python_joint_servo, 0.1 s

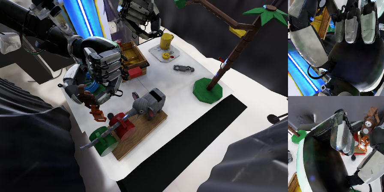R joints -40 -62 49 -142 -48 -19, 501 -187 176, 78 -60 -17, -61 -79 5, 19, tips 15 94 76, 16 48 80, 15 73 13, 34 72 4, 50 73 -9. L joints 26 -48 34 44 -9 84, 380 64 157, 25 1 -97, 16 -99 3, 19, tips 36 -98 66, 34 -50 68, 19 -73 9, 32 -72 -5, 47 -70 -19. Camera 668 -182 402, -41 33 -85, 60 80 2
right.servo_j([-0.705, -1.085, 0.849, -2.483, -0.842, -0.340])
right.gripper.move(0.019)
right.move_thumb(0.015, 0.094, 0.076)
right.move_index(0.016, 0.048, 0.080)
right.move_middle(0.015, 0.073, 0.013)
right.move_ring(0.034, 0.072, 0.004)
right.move_little(0.050, 0.073, -0.009)
left.servo_j([0.445, -0.833, 0.596, 0.768, -0.159, 1.465])
left.gripper.move(0.019)
left.move_thumb(0.036, -0.098, 0.066)
left.move_index(0.034, -0.050, 0.068)
left.move_middle(0.019, -0.073, 0.009)
left.move_ring(0.032, -0.072, -0.005)
left.move_little(0.047, -0.070, -0.019)

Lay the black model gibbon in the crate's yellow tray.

right.gripper.move(0.000)
left.servo_j([0.358, -0.888, 0.576, 0.717, 0.020, 1.361])
left.gripper.move(0.000)
